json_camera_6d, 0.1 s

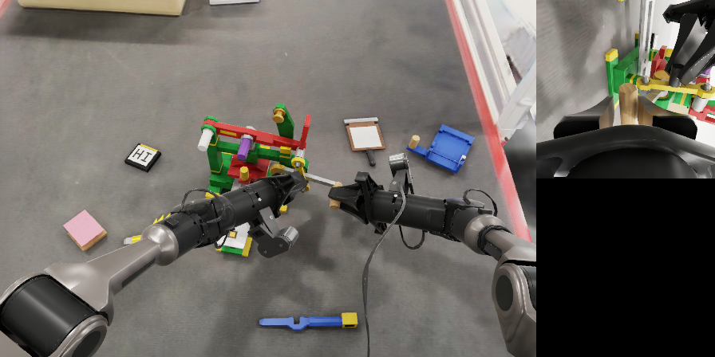R 132 37 834, -83 -9 54, -40 -58 -71, 24. L 52 10 804, 71 -26 65, 55 -37 -75, 15. Camera 795, 0 -56 -83
{"right": {"position": [0.132, 0.037, 0.834], "rotation": [-0.380, 0.811, -0.446, -0.400, -0.578, -0.711], "gripper": 0.024}, "left": {"position": [0.052, 0.010, 0.804], "rotation": [-0.432, -0.894, 0.120, 0.552, -0.367, -0.749], "gripper": 0.015}}

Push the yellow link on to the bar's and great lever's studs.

{"right": {"position": [0.132, 0.037, 0.834], "rotation": [-0.381, 0.811, -0.445, -0.400, -0.578, -0.711], "gripper": 0.023}, "left": {"position": [0.052, 0.007, 0.807], "rotation": [-0.434, -0.893, 0.119, 0.558, -0.369, -0.743], "gripper": 0.000}}
